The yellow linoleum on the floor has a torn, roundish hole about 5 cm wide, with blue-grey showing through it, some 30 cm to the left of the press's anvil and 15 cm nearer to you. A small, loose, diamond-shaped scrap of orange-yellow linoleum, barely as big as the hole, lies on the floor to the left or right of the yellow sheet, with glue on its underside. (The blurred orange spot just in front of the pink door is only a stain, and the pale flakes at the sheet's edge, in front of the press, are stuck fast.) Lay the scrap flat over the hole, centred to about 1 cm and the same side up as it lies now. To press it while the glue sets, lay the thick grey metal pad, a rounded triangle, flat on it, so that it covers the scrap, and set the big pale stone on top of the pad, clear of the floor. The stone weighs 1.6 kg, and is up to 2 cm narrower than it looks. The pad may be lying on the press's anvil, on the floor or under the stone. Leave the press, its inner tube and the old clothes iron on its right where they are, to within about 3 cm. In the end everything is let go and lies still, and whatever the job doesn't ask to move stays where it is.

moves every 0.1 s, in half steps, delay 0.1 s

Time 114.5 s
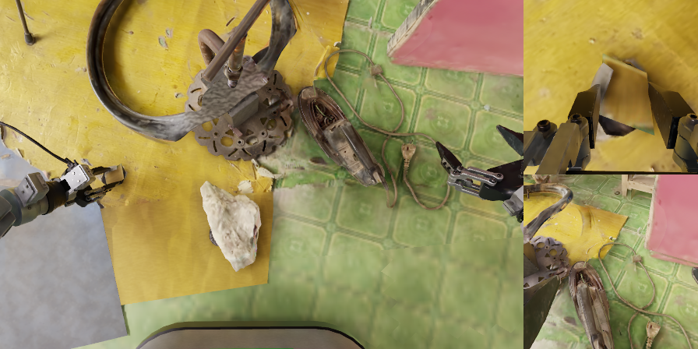C584 R578637282478559578596499527101e611590135 L411728273546582534558501418038e373594193

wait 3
L498500500500500500516
L500500500500500500516
L500500500500500500512
hold
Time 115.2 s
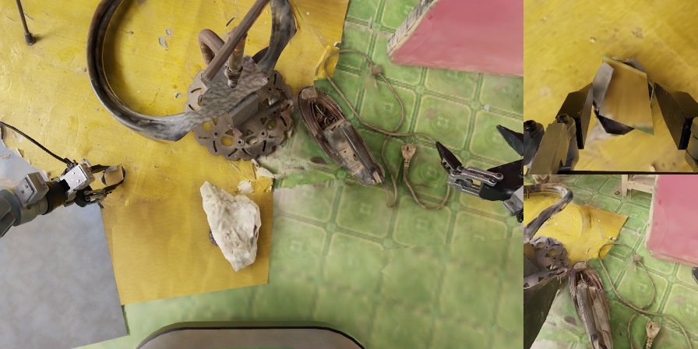C584 R578637282478559578596499527101e611590135 L411728273546582534558501418051e373594193

hold
L500498500
L500488500
L500480500
L508472499500498500500
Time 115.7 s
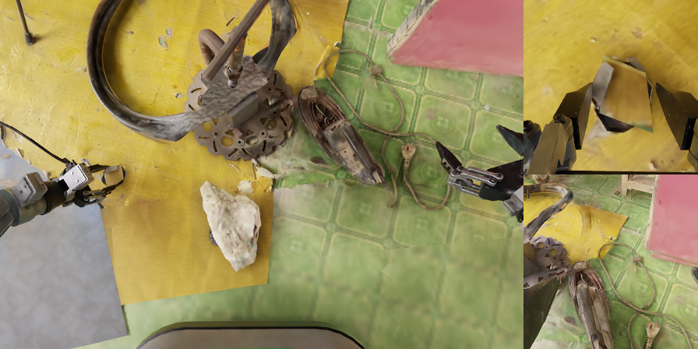C584 R578637282478559578596499527101e611590135 L411727273546582534557501418052e372593193

L516466495500494500500
L533462486498490500540
L545462481496488502540
L564466476494484502538
